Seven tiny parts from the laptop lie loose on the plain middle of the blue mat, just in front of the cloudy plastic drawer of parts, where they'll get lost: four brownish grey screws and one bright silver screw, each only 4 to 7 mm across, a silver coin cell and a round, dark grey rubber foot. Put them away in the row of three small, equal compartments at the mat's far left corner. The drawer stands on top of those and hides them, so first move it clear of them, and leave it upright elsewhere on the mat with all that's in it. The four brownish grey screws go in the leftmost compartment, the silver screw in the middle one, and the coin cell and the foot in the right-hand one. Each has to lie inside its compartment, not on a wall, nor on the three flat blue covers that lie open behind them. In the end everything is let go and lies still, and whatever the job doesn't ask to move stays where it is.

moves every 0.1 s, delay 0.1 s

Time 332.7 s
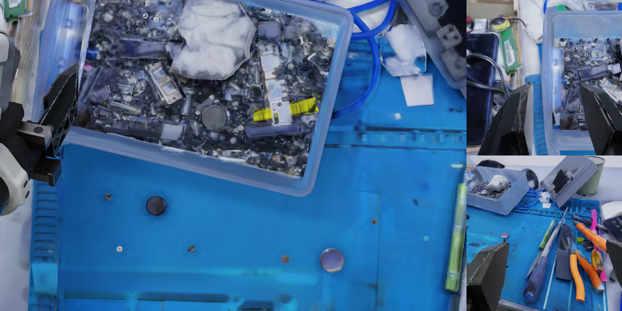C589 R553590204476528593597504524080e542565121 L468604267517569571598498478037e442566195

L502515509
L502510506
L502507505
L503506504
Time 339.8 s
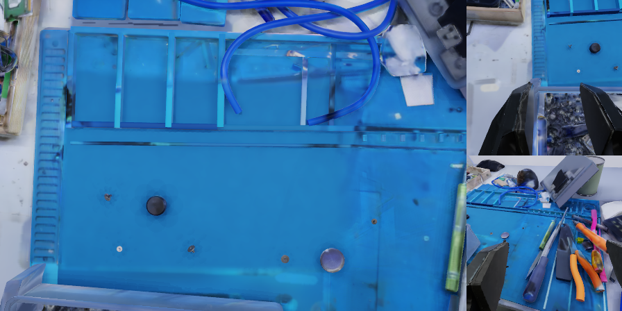C589 R553590204476528593597504524080e542565121 L466600226506576565600499492036e431572168

L512508521495500501500
L515507527496501501500
L519505535496502501500
L512506524496501502500
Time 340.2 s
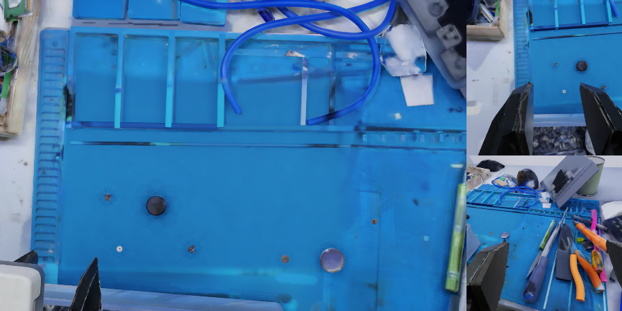C589 R553590204476528593597504524080e542565121 L473602235507579561600499490036e437574180

L511506525497500502496
L515505530497500501500
L518504538497501501500
L511503528
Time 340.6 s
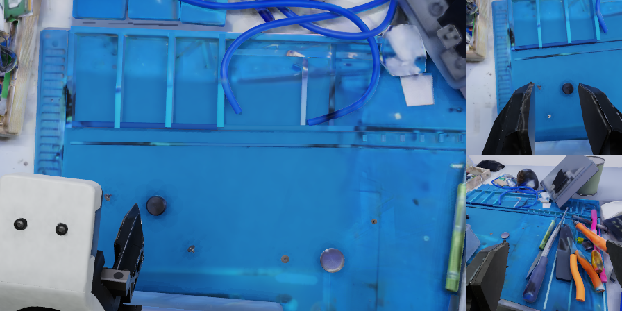C589 R553590204476528593597504524080e542565121 L479604244508582557599498488034e444572189

L508514514491500503500
L511522506486501503500
L509515504489500502500
L500514496490499503500e514501505
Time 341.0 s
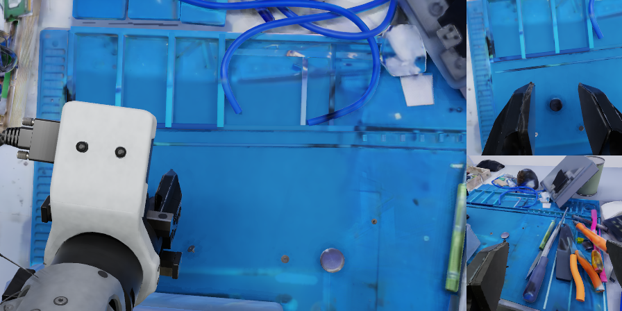C589 R553590204476528593597504524080e542565121 L484609248507588546599499487034e450570196

L498511491492500502500e510505500
L498509491492500502500
L496506494494499502500
L499504495495499501500
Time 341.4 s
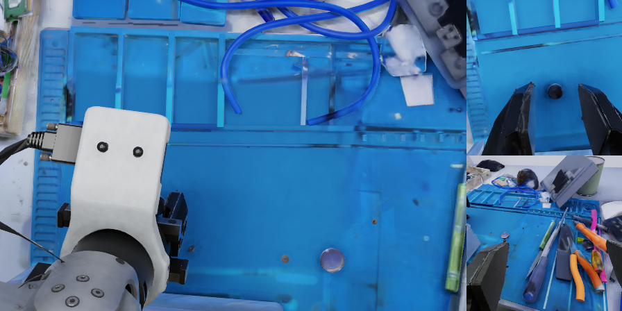C589 R553590204476528593597504524080e542565121 L484615243505593536599500487034e454571197

L502503496496500500500
L502502497497500500500
L502502498497500500500e508503500
L503503498497500500500e509503500
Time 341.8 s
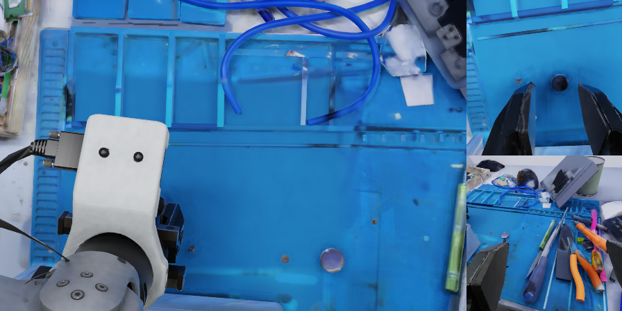C589 R553590204476528593597504524080e542565121 L483618241503595530599500488034e454572196

L500503499498500500500
L497501502499500501500
L500499502
L500497504
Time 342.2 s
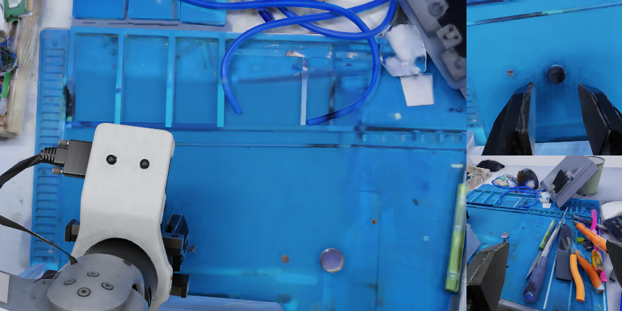C589 R553590204476528593597504524080e542565121 L483620238504597525599499487034e456573196

L501495505
L501495506
L501495506
L501496505
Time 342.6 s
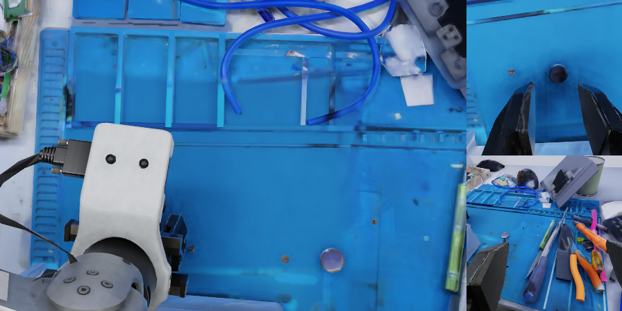C589 R553590204476528593597504524080e542565121 L483620239504597525599500487034e456573196

L501497503
L501498501
hold
L500501501
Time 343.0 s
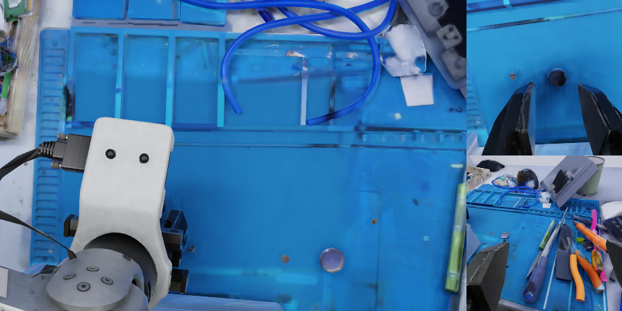C589 R553590204476528593597504524080e542565121 L483619240504596526599500487034e456572196

L499503503
L499504502
L498505501
L499504500
L498504500
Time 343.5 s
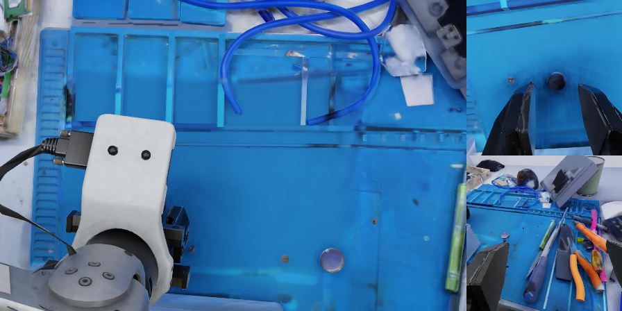C589 R553590204476528593597504524080e542565121 L484620240504596527599499487034e456572197

L498503500
L498503499
L498503500
L498504500
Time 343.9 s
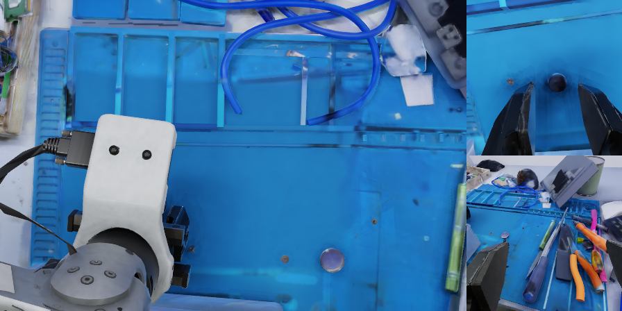C589 R553590204476528593597504524080e542565121 L484621240504596527599499487034e456572197

L498504499
L498504500
L498504499
L498504499
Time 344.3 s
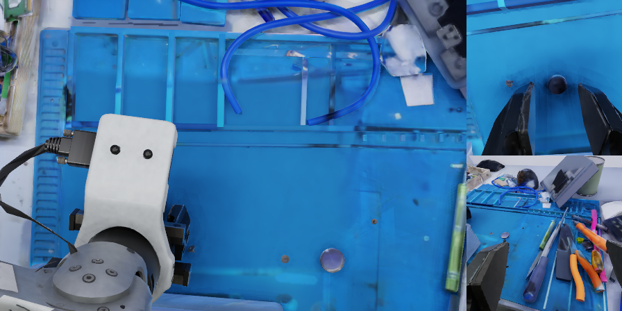C589 R553590204476528593597504524080e542565121 L484621240504596527599499487034e456572197

L498504499
L498504499
L498504499
L498505499
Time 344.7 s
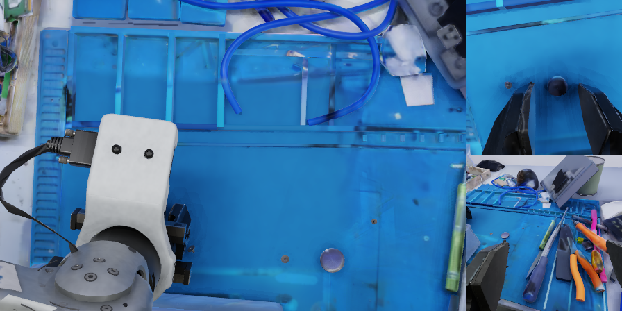C589 R553590204476528593597504524080e542565121 L484622241504596527599499487034e457572197

L500500500500500500500
L500500500
hold
hold
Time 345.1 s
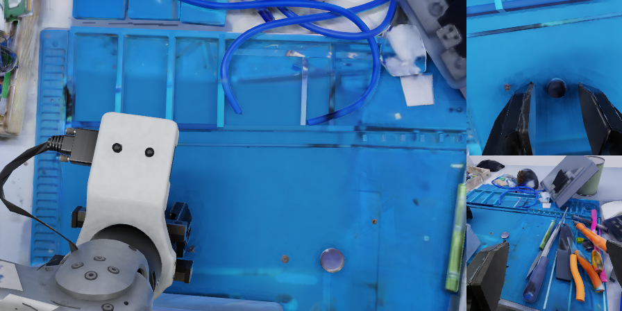C589 R553590204476528593597504524080e542565121 L484622241505596527599499487034e457572197

L500500499500500500467
L500500500500500500467
L499501500500500500481
L500501499500500500487
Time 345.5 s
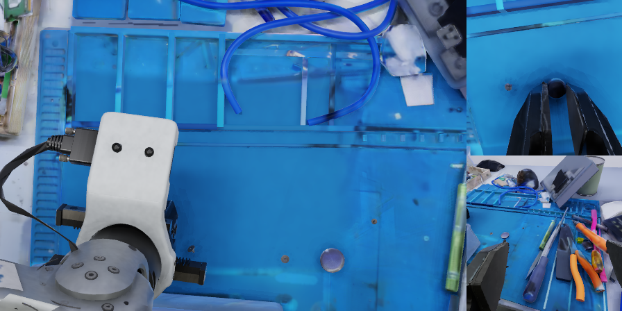C589 R553590204476528593597504524080e542565121 L484622241504596527599499487014e457572197

L499501500500500500487
L499500500500500500487
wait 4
L501489505502500501490
L503478510505500501490
L510478518512501498490
L516484522516502496490
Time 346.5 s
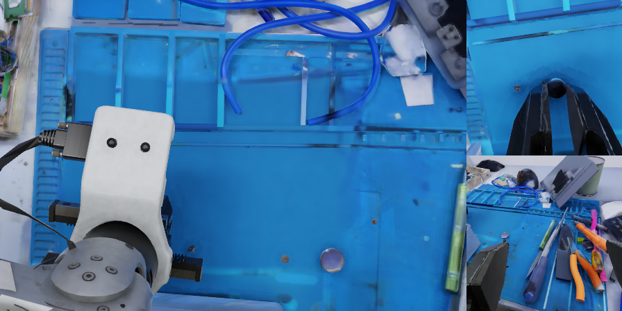C589 R553590204476528593597504524080e542565121 L484619243503595531599501486014e457572197

L512491519514502497490
L508495516512501498490
L508495514512501498490
L506495515512500499490
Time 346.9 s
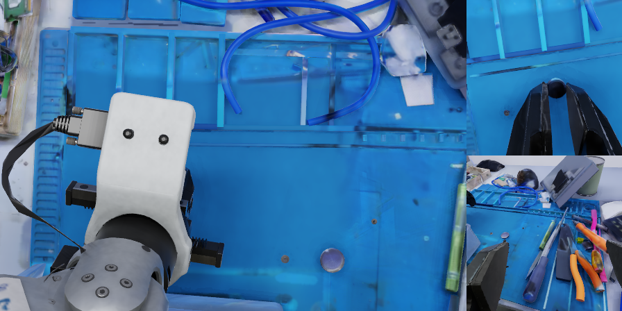C589 R553590204476528593597504524080e542565121 L488616248507590543599500484014e457572197

L506495513510501499490
L504496510507500499490
L504497509507500499490
L504497509507500499490
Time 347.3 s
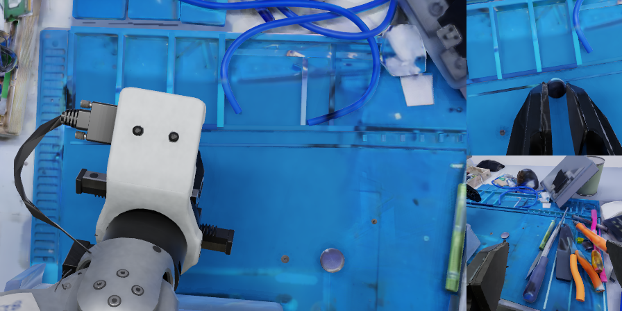C589 R553590204476528593597504524080e542565121 L490615252509584554599500483014e456573196

L505497509507501499490
L505497508507501499490
L503497506504500499490
L502498503
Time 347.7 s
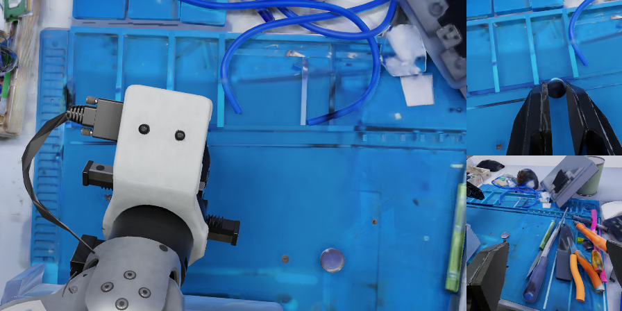C589 R553590204476528593597504524080e542565121 L491614255510580559598500483014e456573196

L501498502
L501498502
L501498502
L501498502
L501498502
L500498502
L500498501
hold
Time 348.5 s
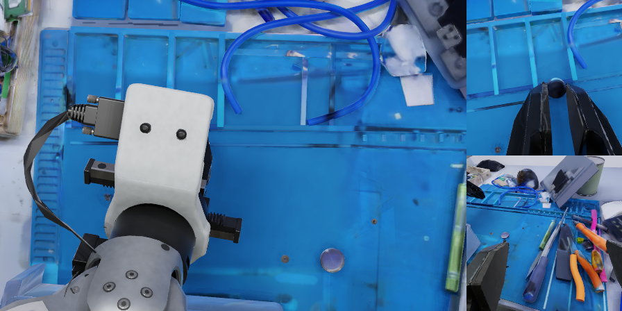C589 R553590204476528593597504524080e542565121 L491614255510579560599500483014e457573196

hold
L501500511501499500490
L502501522500498500490
L499506527500496501490
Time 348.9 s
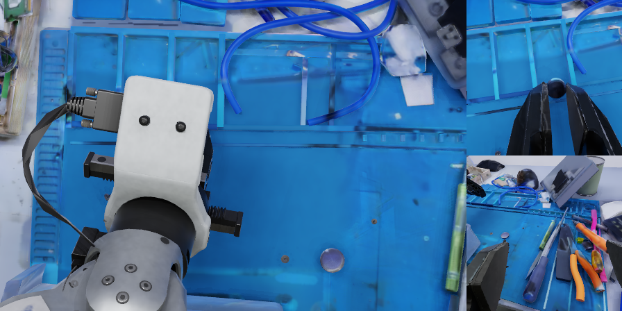C589 R553590204476528593597504524080e542565121 L492613258511578562599500484014e458572197

L498513521498497501490
L497514516499497501490
L496511514499498502490
L496509511
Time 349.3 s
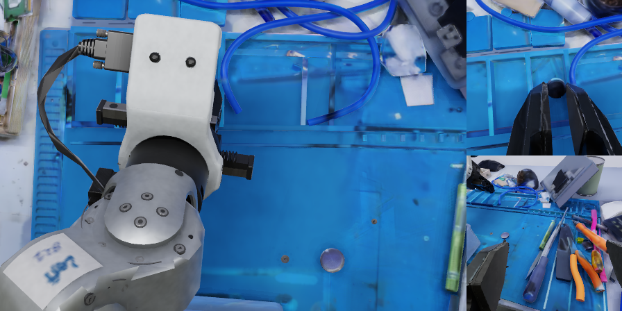C589 R553590204476528593597504524080e542565121 L493615266509578562599499487014e464567202

L496509507
L496511502
L497510501
L498508502
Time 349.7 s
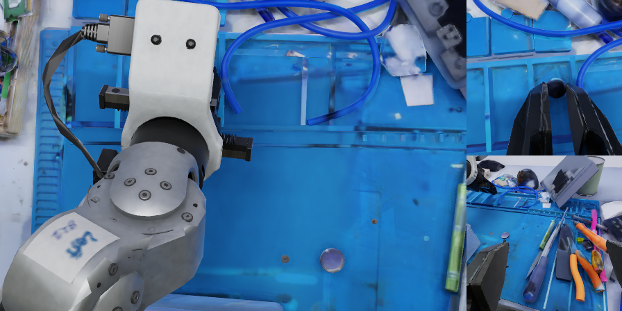C589 R553590204476528593597504524080e542565121 L492618268508579561599499488014e467565204

L499509503
L498507502
L496504501500499502514
L497501500500500501508
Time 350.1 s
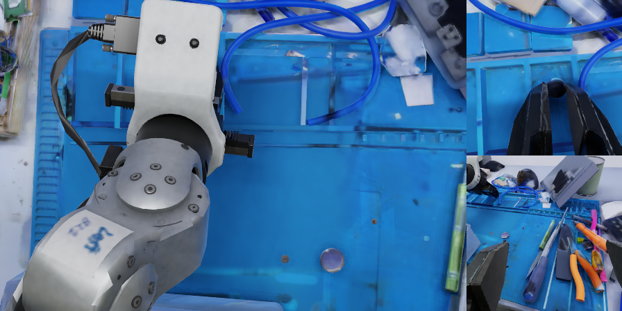C589 R553590204476528593597504524080e542565121 L492620269508579561599499488015e470564204

L498501500500500501505
hold
L498501500
hold
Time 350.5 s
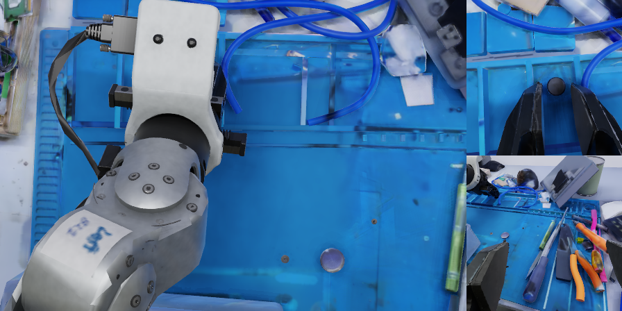C589 R553590204476528593597504524080e542565121 L492620269508579561599499488022e470564204

hold
hold
hold
hold
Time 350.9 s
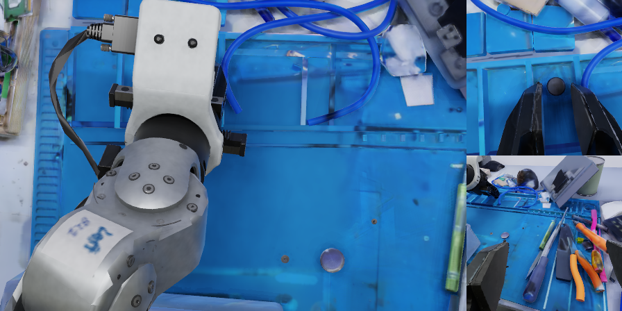C589 R553590204476528593597504524080e542565121 L492621269508579561599499488022e469564204

L501487496
L502473493499501501500
L517476481495506500500
L527488470490510501500
L527498468489510501500
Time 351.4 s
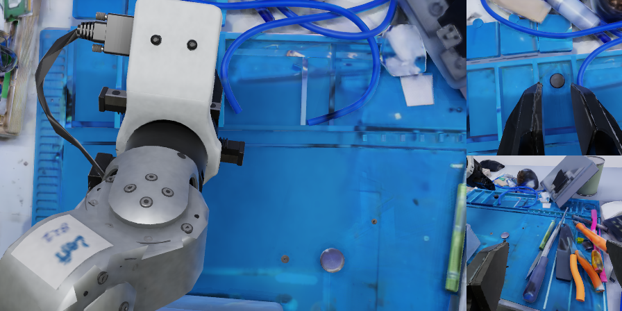C589 R553590204476528593597504524080e542565121 L493614266506580559599503485022e466565204

L527501467488510502506
L527503466487510502506
L525503468488509502500
L526501469488510501500
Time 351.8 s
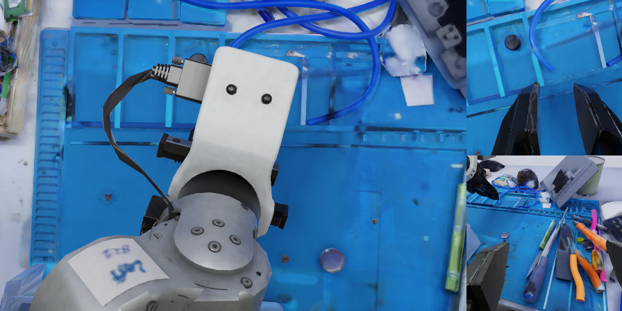C589 R553590204476528593597504524080e542565121 L501615254509588546596505473026e469565203

L527501467488510502500
L524501469488509502500
L522502470488509502507
L520502472489508502507
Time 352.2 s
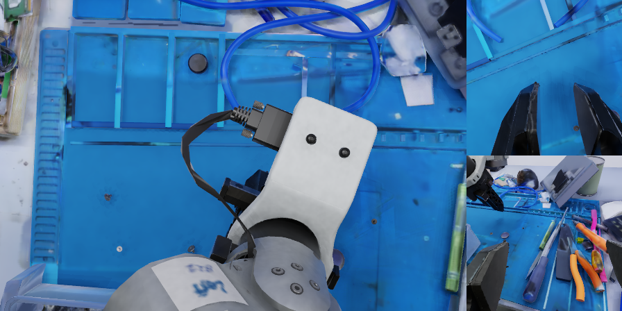C589 R553590204476528593597504524080e542565121 L510615244510594533592504461028e474565203

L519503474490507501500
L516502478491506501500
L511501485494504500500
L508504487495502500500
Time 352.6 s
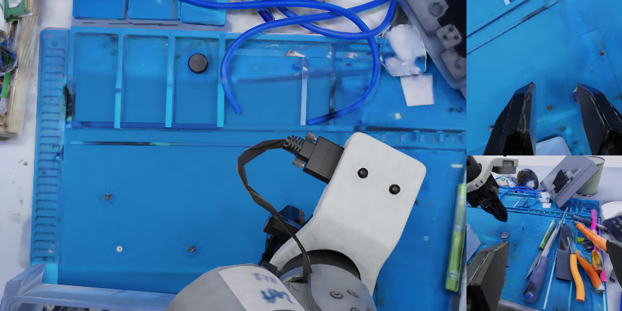C589 R553590204476528593597504524080e542565121 L515616237509597523589503454033e479563203

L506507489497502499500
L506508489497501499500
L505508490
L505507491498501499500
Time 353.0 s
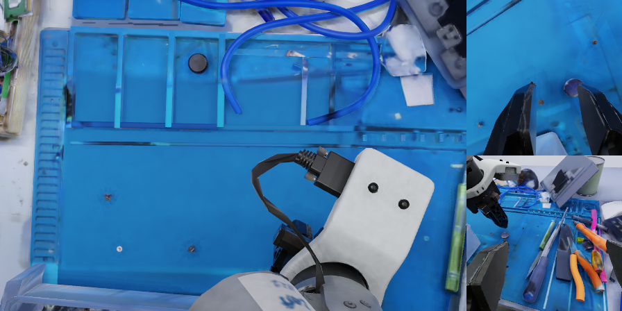C589 R553590204476528593597504524080e542565121 L516618234508598520588502452033e480563202

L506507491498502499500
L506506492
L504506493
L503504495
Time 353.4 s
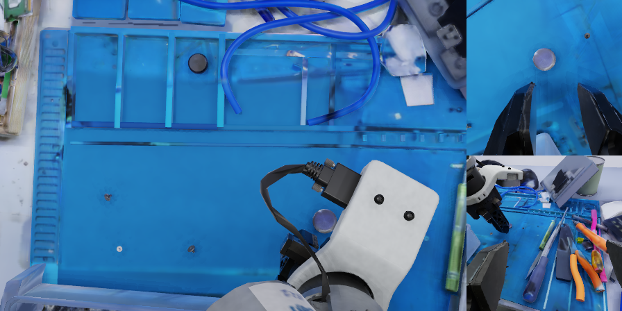C589 R553590204476528593597504524080e542565121 L517620232509598519587502451033e481564201

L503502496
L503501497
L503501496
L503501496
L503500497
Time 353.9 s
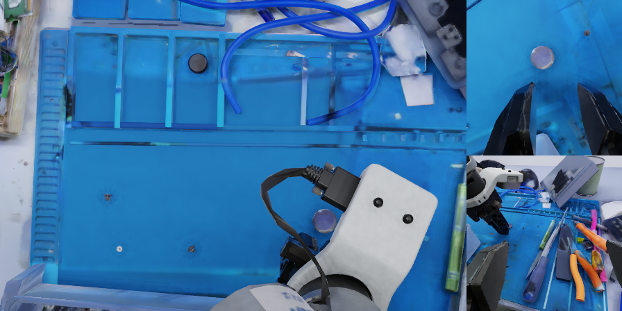C589 R553590204476528593597504524080e542565121 L517620231509598518587501451033e481564201

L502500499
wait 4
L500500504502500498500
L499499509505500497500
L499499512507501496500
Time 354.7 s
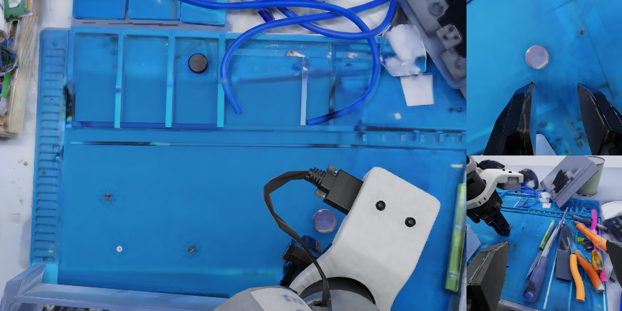C589 R553590204476528593597504524080e542565121 L518620231511598519587500451033e480565201

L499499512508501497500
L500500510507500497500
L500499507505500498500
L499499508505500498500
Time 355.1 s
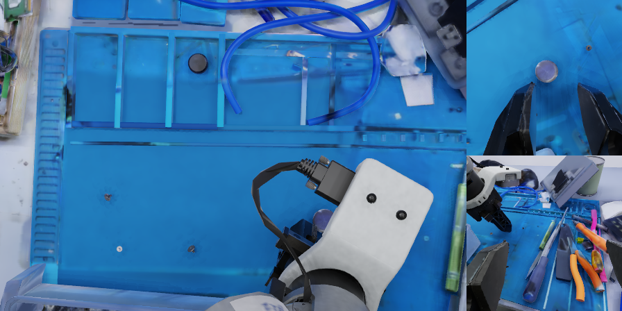C589 R553590204476528593597504524080e542565121 L518620235515595526587500451033e478567200

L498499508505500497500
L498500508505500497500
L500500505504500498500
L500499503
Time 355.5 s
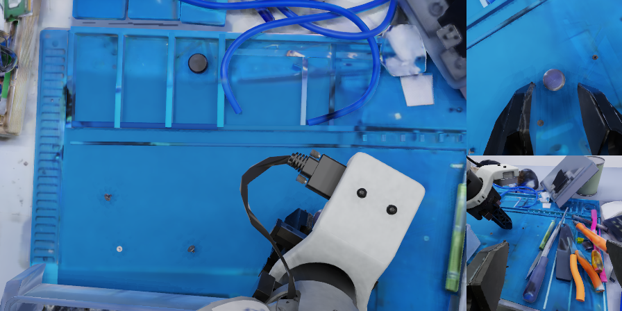C589 R553590204476528593597504524080e542565121 L517620237517594530587500451033e476568200

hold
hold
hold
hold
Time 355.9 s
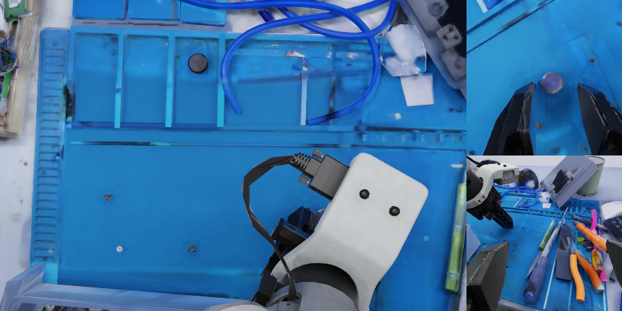C589 R553590204476528593597504524080e542565121 L518620237519593532587500451033e475568200

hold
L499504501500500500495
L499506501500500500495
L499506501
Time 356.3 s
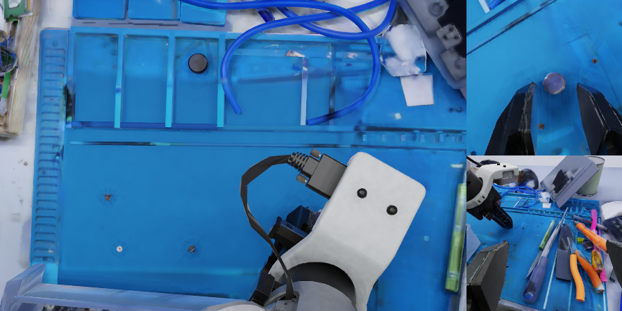C589 R553590204476528593597504524080e542565121 L517621237518593532587500451030e475568200

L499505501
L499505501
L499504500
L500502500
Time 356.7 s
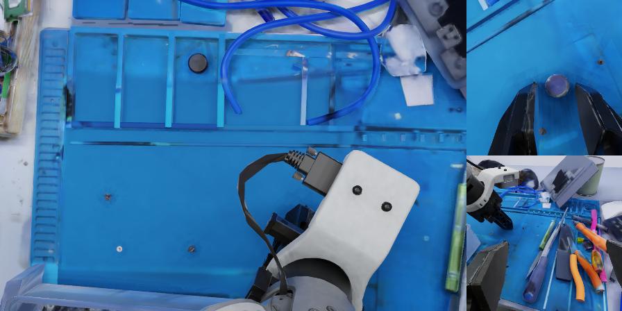C589 R553590204476528593597504524080e542565121 L517622238519593532587500451029e475568200

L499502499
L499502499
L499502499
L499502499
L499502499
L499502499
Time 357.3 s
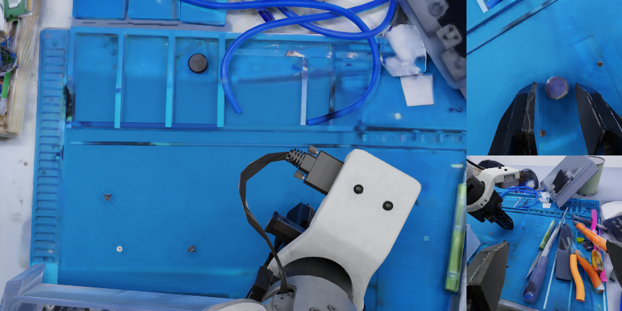C589 R553590204476528593597504524080e542565121 L517622238519593533587500451029e475568200

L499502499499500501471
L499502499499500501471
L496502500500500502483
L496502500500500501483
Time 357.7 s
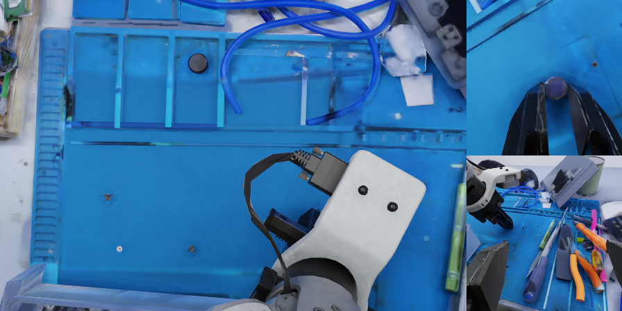C589 R553590204476528593597504524080e542565121 L518622237520593532587499450018e476568200

L496501500500500501483
L498501499
L498501499
L498501499
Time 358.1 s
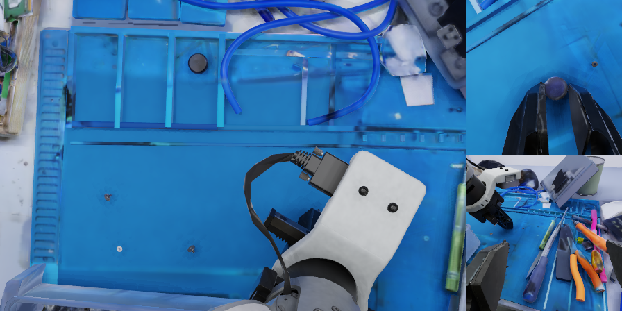C589 R553590204476528593597504524080e542565121 L518622237520593532587499450018e476568200

L498501499
L498501500
hold
L495490506501498500490
L491479513502496500490
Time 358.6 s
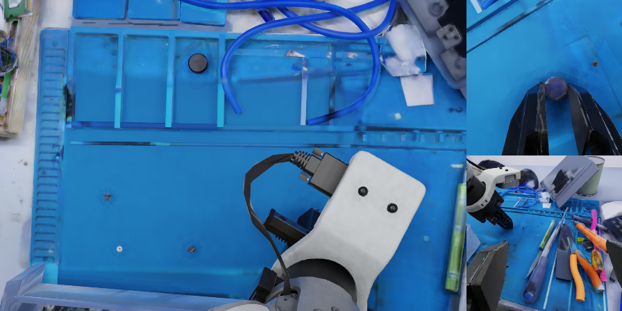C589 R553590204476528593597504524080e542565121 L518622237519593532587499450018e476568200

L483479521504492498490
L484482525507489494490
L482487527508488494490
L481489528508488494490
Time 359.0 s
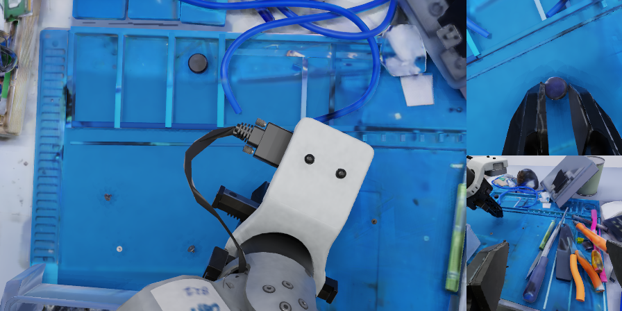C589 R553590204476528593597504524080e542565121 L508619244513592538592504460018e471568201

L479488531509487494490
L480489530509488494490
L481491528509488495490
L483493526509490495490
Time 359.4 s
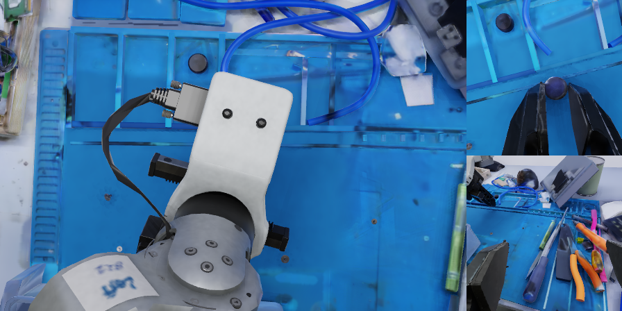C589 R553590204476528593597504524080e542565121 L499617253509588546597503475018e466568201

L485495523507491496490
L488494520507493497490
L493494516505494497490
L497495515505496497490
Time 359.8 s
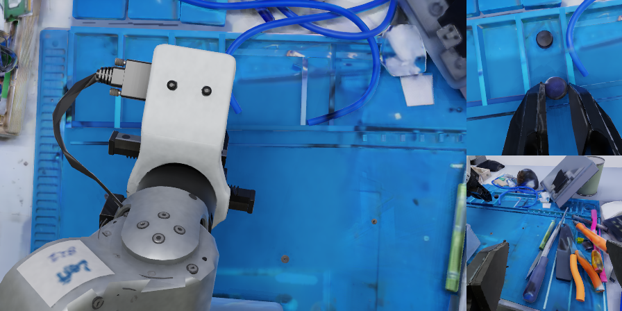C589 R553590204476528593597504524080e542565121 L493618259506585552599502485018e464568201

L500500511503498498490
L503500510504500498490
L505500509504501498490
L506500509504501498490
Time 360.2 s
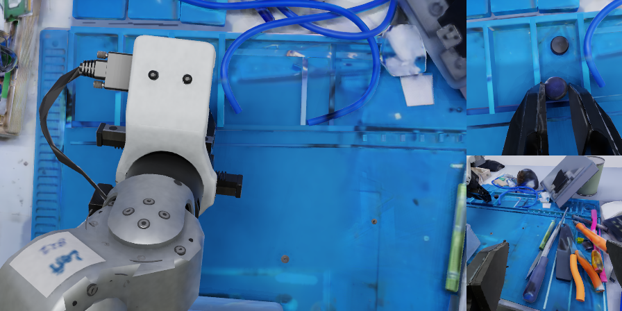C589 R553590204476528593597504524080e542565121 L491620260505584553599501488018e464568201

L504501508503500499490
L503499508503500499490
L502497507503500500514
L501496506503500500507
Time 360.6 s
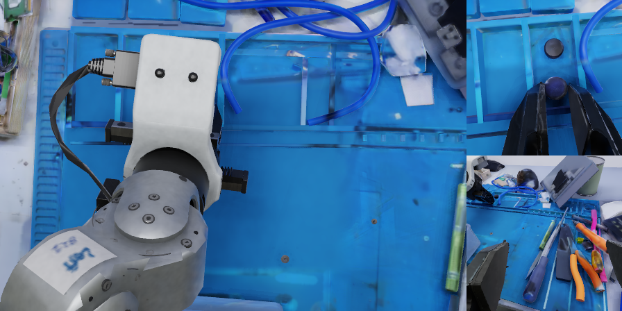C589 R553590204476528593597504524080e542565121 L492622261507584554599499488018e465568202

L500496505
L500495505
L500496505
L500496505
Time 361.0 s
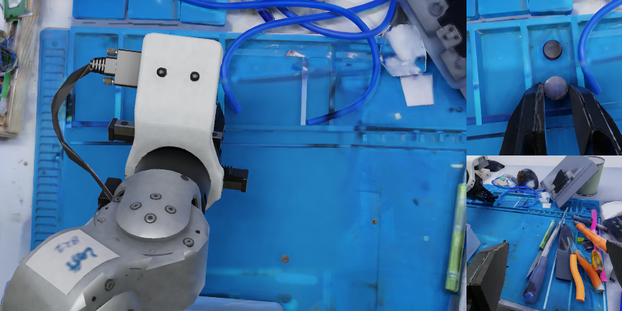C589 R553590204476528593597504524080e542565121 L492622261507584554599499488020e465568202

L500496505
L500496505
L500496505
L500496505
L500496505
L500496505
L500496505
L499483502
L498470499501500500500
L489473488497500500500
L482483479493500499500
L485490475492502497500
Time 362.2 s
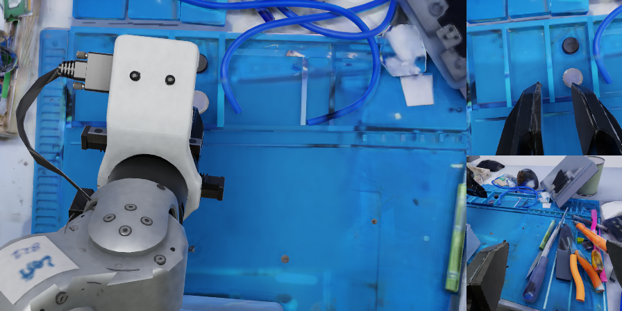C589 R553590204476528593597504524080e542565121 L486617258502586552599504489023e460569200

L485491477493502497500
L486494480493502497500
L489495483494502497500
L492495487496501497500
